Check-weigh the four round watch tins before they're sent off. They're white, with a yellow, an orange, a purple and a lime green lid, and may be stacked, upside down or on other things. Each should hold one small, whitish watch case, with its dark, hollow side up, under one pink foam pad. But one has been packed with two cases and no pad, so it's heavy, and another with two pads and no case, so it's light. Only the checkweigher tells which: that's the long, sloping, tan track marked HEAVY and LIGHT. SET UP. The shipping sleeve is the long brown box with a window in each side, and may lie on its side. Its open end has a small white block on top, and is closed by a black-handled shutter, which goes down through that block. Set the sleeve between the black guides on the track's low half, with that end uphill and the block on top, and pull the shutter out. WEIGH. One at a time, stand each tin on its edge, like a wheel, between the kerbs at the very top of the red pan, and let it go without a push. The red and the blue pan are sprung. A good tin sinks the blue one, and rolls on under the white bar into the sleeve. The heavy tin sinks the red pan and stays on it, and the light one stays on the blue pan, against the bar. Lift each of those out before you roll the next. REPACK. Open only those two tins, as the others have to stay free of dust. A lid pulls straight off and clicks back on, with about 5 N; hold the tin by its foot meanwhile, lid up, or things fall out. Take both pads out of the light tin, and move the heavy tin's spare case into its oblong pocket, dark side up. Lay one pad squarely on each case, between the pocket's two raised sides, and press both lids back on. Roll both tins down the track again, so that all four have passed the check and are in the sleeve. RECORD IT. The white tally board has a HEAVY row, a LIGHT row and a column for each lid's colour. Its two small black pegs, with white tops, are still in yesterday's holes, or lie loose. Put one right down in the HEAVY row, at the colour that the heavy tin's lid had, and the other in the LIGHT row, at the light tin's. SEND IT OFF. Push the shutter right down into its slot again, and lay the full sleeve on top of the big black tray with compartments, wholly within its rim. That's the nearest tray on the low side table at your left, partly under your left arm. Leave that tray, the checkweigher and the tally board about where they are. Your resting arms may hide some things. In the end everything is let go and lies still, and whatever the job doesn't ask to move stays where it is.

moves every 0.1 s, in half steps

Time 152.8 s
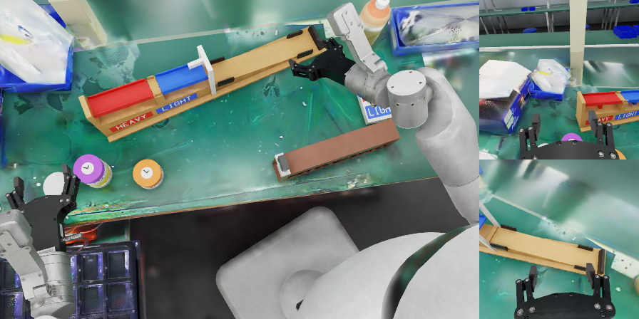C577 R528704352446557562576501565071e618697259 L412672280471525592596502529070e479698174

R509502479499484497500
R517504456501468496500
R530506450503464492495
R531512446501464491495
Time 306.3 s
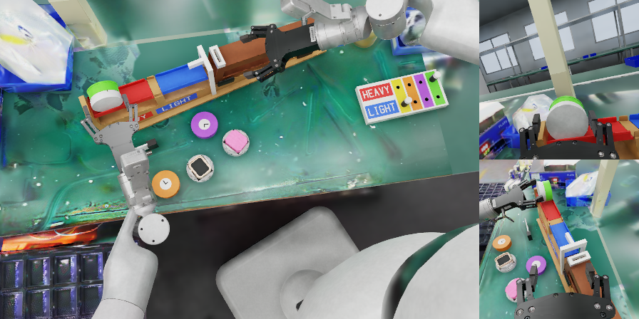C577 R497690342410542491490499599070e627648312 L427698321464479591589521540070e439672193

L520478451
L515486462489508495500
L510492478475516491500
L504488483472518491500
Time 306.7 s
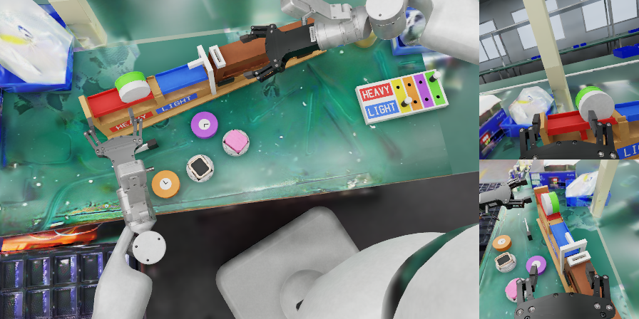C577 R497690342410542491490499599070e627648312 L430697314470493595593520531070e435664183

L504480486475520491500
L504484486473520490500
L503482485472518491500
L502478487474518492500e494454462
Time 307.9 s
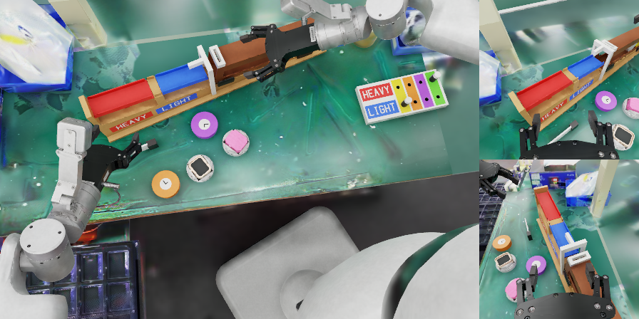C577 R497690342410542491490499599070e627648312 L435693304516553583598500481070e430642172

L494484506
L499494502
L499494502
L499496502
L499496502
L499496502
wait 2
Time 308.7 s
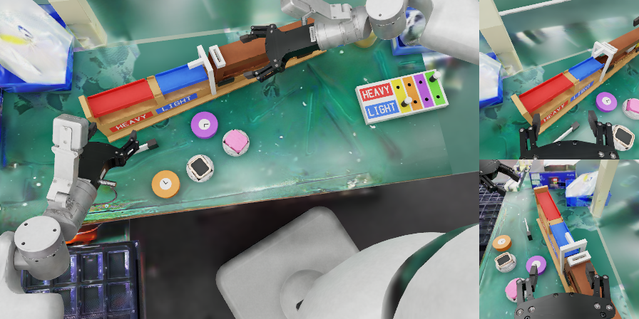C577 R497690342410542491490499599070e627648313 L434691305516553584598501481070e430642172

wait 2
R498516482505486489500 L512520489491512503500
R495532461510474480500 L523540479482524510500
R489536455511470479483 L530550476478530512483
R490538453511470479483 L531550475479530510483
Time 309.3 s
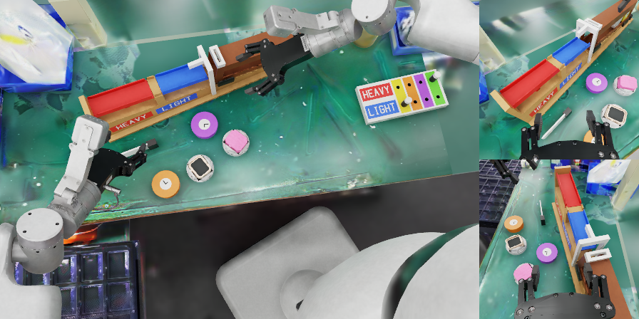C577 R496697334419554479472495596060e622647315 L439699301525564573593504464060e429642175

R490538453511470479488 L530550476481530511488
R488538452513468477500 L530550476481528511500
R487538454514468478500 L533550476479528510500
R487538454513470480500 L532550473478530512500
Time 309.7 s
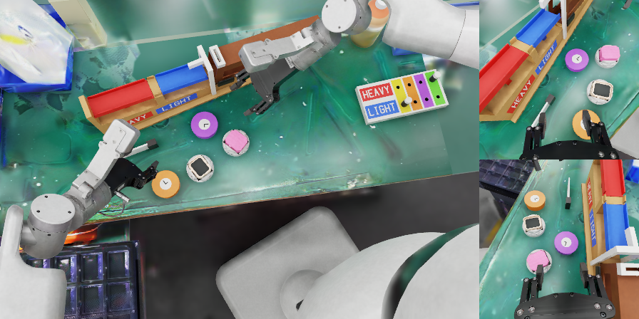C577 R495706324435569468450493586053e612646319 L445709295533576556583506444053e428644181

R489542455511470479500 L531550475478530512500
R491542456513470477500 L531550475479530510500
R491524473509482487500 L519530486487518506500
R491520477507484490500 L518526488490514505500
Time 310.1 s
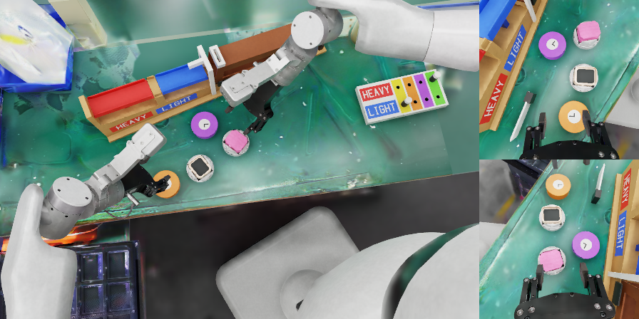C577 R493713317450579463435495576053e602645322 L450717291535584541572504430053e427645188

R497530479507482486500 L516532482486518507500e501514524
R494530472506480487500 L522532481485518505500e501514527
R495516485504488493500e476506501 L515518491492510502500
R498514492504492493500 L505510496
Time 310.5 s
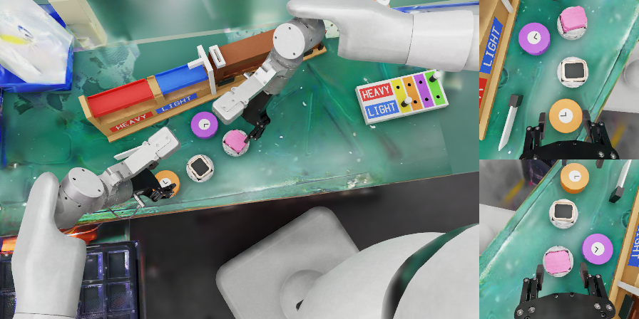C577 R493718313461584462427497569053e596645322 L453721289536588531565501424053e427646191

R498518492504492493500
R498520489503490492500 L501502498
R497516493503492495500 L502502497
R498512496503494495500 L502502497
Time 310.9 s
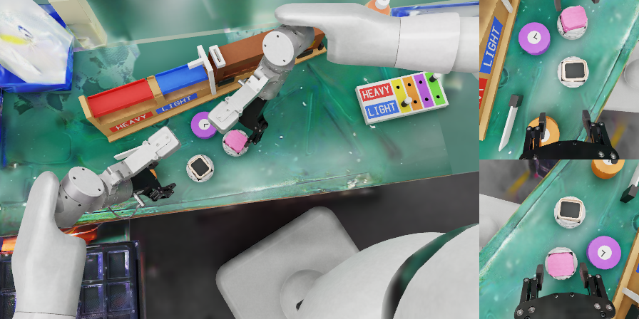C577 R493721311467586462423499564053e592646322 L453722289536588531564501424053e427646192

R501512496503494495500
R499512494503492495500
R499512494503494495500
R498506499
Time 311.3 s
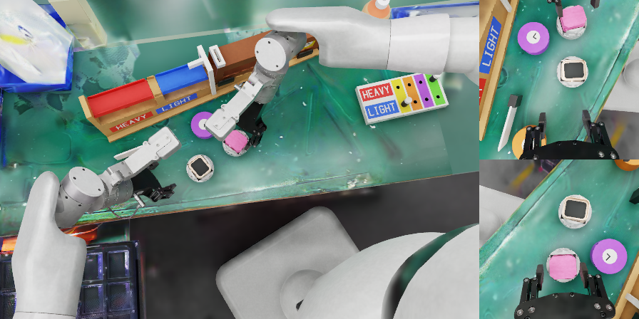C577 R492723310471588462421500561053e589645322 L453722289536588531564501423053e427646192

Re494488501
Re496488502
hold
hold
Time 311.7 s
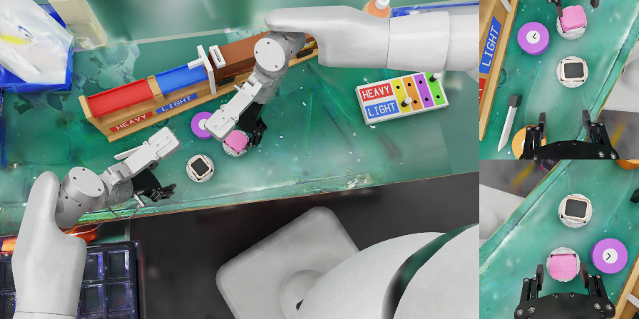C577 R492724310471588463421500561053e588644323 L453722289536588531564501423053e427646192

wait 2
R497506501499498502500
R496512502
R497516501498498499500
R498514499
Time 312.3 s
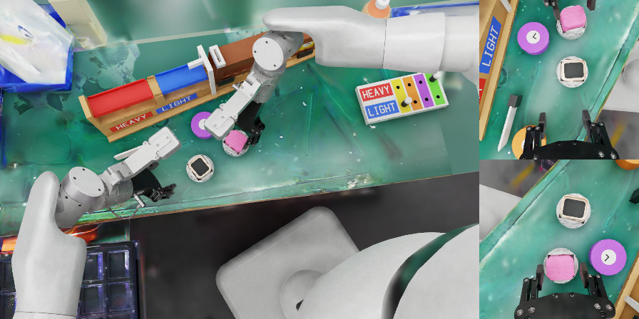C577 R491725311471588462420500560053e587645322 L453722288536588531564501423053e427646192

R499514497
R501516498
R503518499
R503518499e494496501
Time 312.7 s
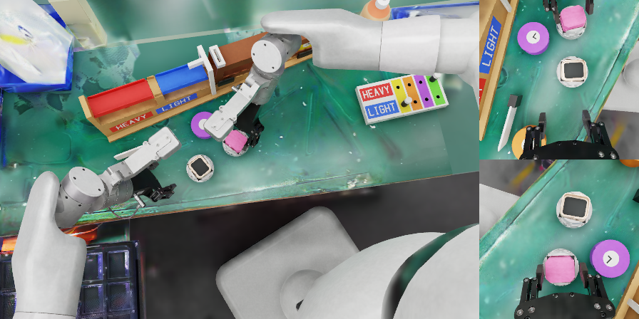C577 R491728311471588461420500560053e586646322 L453722288536588531564501423053e427646192

R501518498e494494501
R502512501
R499508502
R500512500
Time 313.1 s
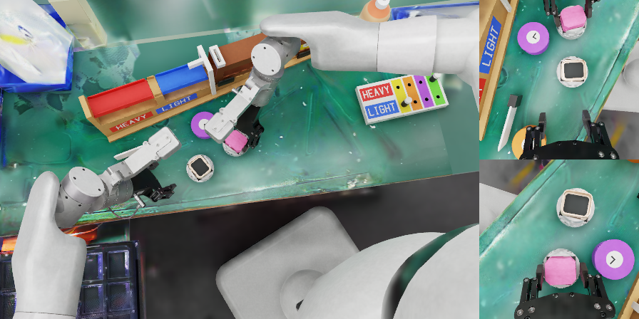C577 R491730311471588462420500560053e585645322 L453722288536588531564501423053e427646192

R501512498
R504510498
R503508499
R500510500
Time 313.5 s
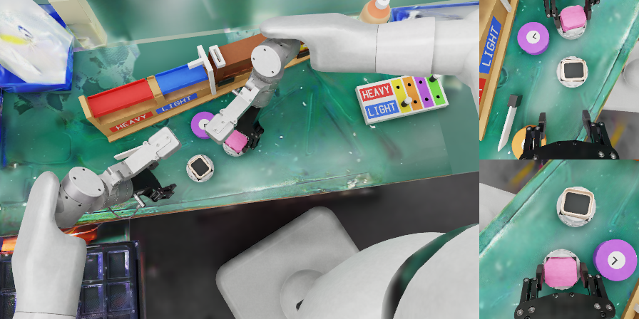C577 R491732311471588462420500560053e585646322 L453722288536588531564501423053e427646192

R500510500
R501510498
R503508499
R503510499
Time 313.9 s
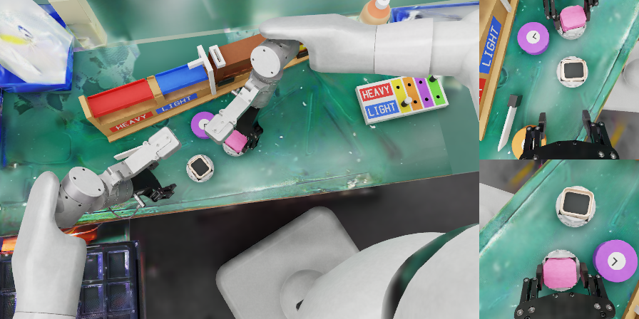C577 R491732311471588461420500560053e584647322 L453722288536588531564501423053e427646192

R500500500
hold
hold
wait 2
R501500498
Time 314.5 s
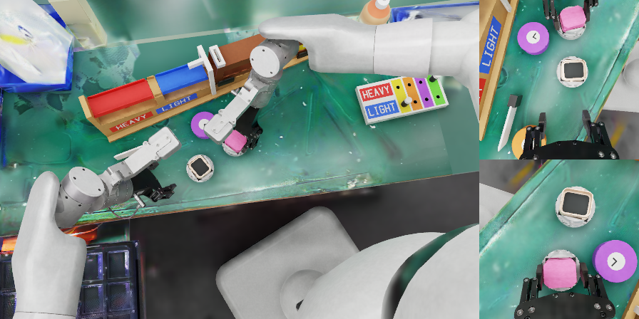C577 R491732311471588461420500560053e584647322 L453722288536588531564501423053e427646192

R500500500500500500482
R502500501500500500482
R502500501500500500488
R500500500500500500492
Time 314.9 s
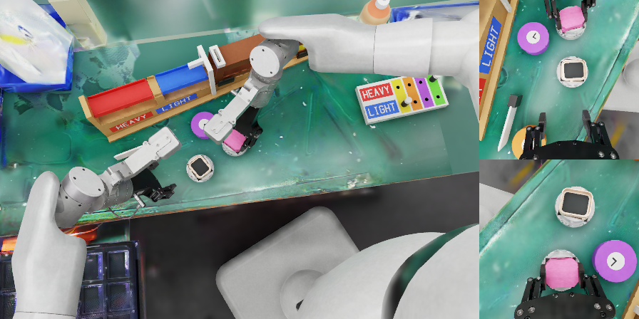C577 R491732311471588462420500560043e584646322 L453722288536588531564501423053e427646192

R500500500500500500492
R500500500500500500492
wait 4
R500492500
R500484500
R499472502
R498464503
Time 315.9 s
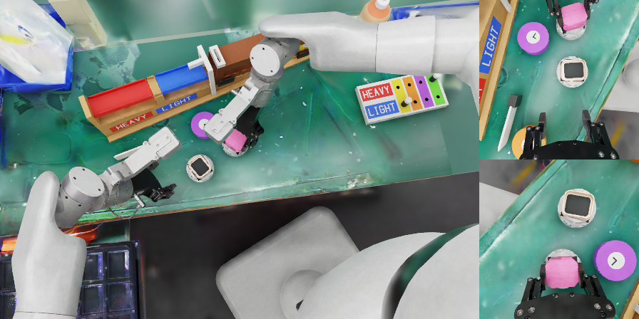C577 R492729310472588461420501559043e586645322 L453722288536588531564501423053e427646192

R519454500 L522498510
R542448499 L545494520
R531466504 L537494517
R538480504 L539496521
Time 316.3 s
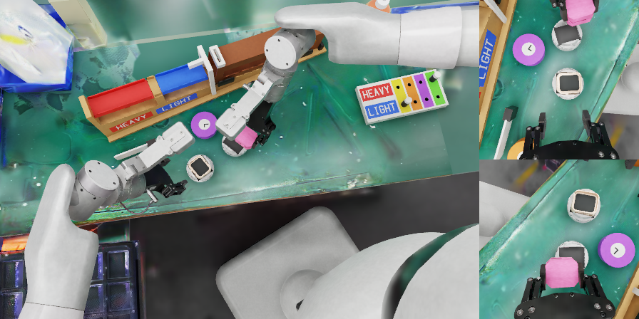C577 R498722310472588461420501559043e593641323 L459721291536588530564500424053e428647195

R558486495 L552496527
R547490502 L548496522
R544496502 L537510517
R546496499 L534520517
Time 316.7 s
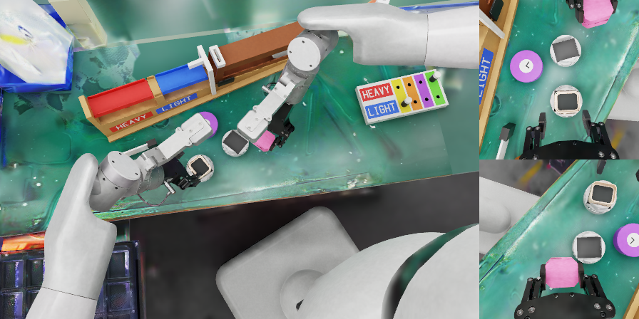C577 R508721309472588461420501559043e602640323 L467722295535588531564501424053e428649199

R548496500 L538520515
R526496500 L521512509
R521498501 L507504504
R522498500
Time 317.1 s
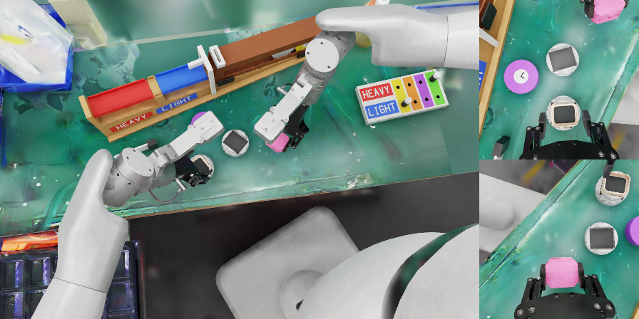C577 R515721308472588461420501560043e609639322 L471724296536588530564500423053e429652202

R523498501 Le502510497
R519498500 Le502508497
R513498502
R511498502e511488498
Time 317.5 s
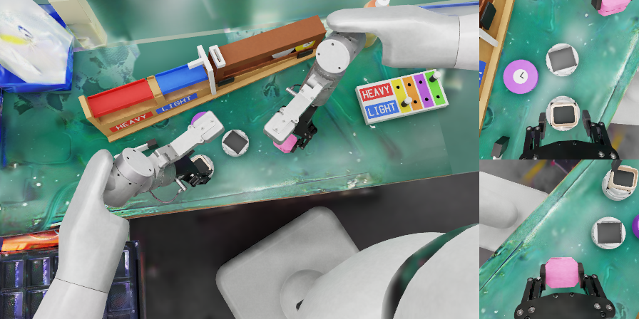C577 R519722308472588461420501560043e613638321 L471725296536588530564500423053e429652201

R512498500e511486498
R512496503
R511496502
R503496502
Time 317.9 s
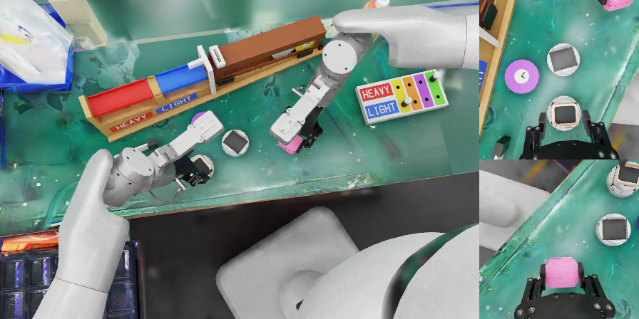C577 R521722307472588461420501560043e614637320 L471724297536588531564501423053e429652201

hold
R498498503
R498498503
R498498503
R498498503
R499498502
L501506498
L502512497
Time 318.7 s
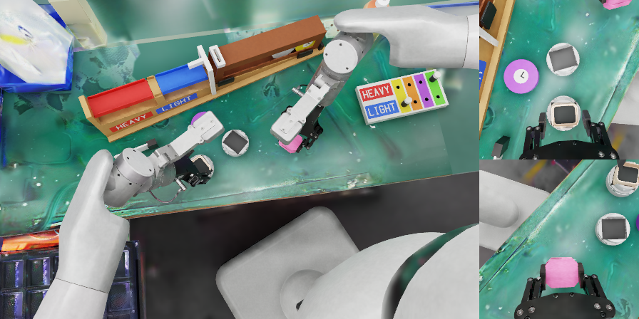C577 R521721308472588461420500560043e615636320 L471725296536588530564500423053e430653201

L502514497
L499512497
L498512499
L500514500
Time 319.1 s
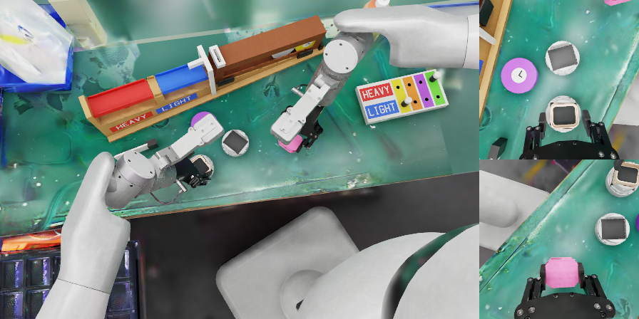C577 R521721308472588461420500560043e615636320 L471727296536588531564500423053e430654201

L500516500
L501516498
L500516500
L500516500
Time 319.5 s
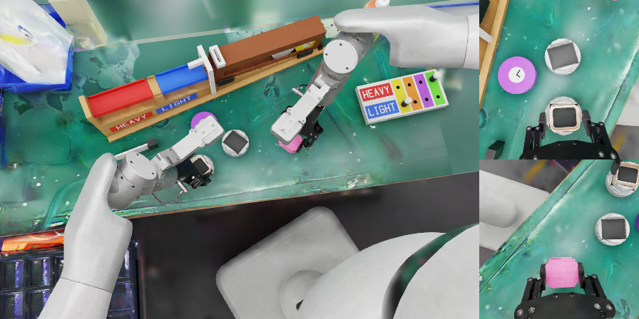C577 R521721308472588461420500560043e615636320 L471730296536588531564500423053e430655201

L500516500
L499516497
L501512498
L500510500
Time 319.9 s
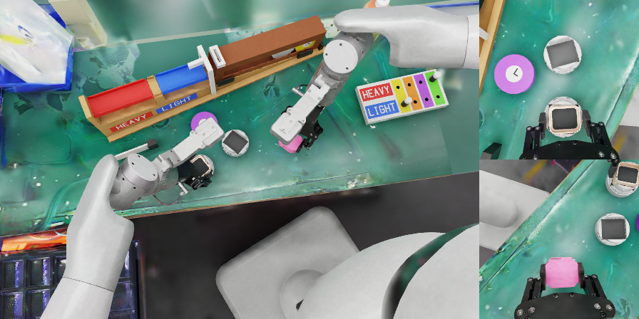C577 R521721308472588461420500560043e615636320 L471732296536588531564500423053e431655202

L500508500
L498508499
L500508500
L500508500
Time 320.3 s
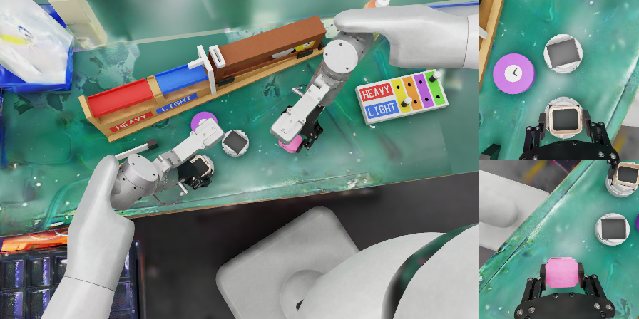C577 R521721308472588461420500560043e615636320 L471733296536588531564500423053e431656202

L501508498
L499510497
L500500500
hold
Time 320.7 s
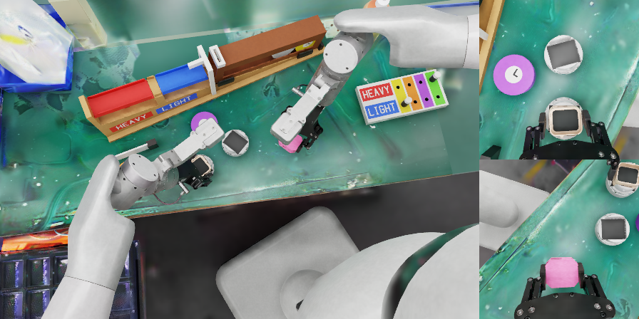C577 R521721308472588461420500560043e615636320 L471733297536588531564501423053e431656202

hold
hold
L500490500
L500478500
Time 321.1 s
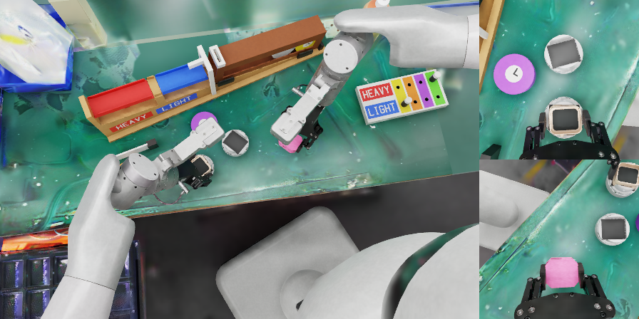C577 R521721308472588461420500560043e615636320 L471733296536588530564500423053e431656202

L502480501501500498482
L499490502503500499482
L497496501503500499488
L499496502500500500492
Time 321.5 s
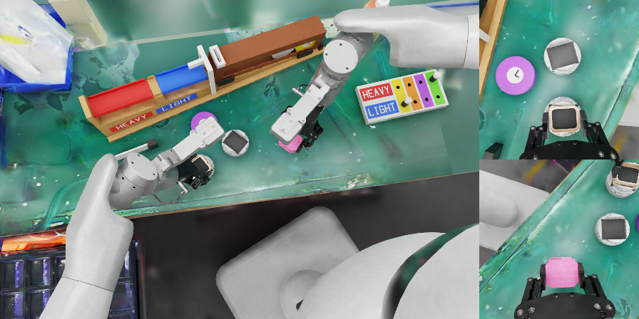C577 R521721308472588461420500560043e615636320 L471731296536588531564500423044e430655202

L499498502500500500492
L502498501500500500492
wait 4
L500484500
L500470500
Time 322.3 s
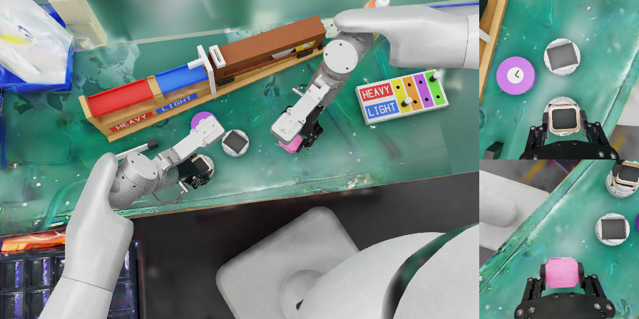C577 R521721308472588461420500560043e615636320 L472729296536588530564500423044e430655202

L513454513499494497490
L526446522496488495490
L545460537496488495490
L556478546496488495490
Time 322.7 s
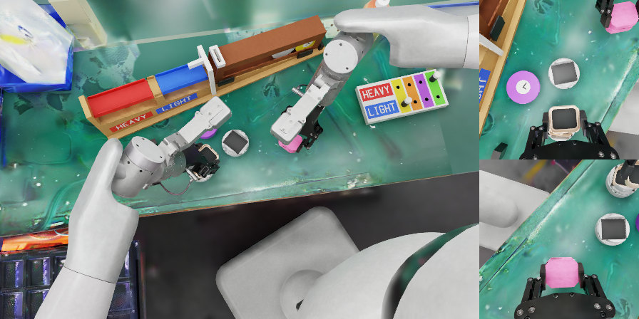C577 R521721308472588461420500560043e615636320 L478721301536588531570496429044e431654206

L540492531498494496490
L534502525498494496490
L533508526496490495490
L542508527496492495490
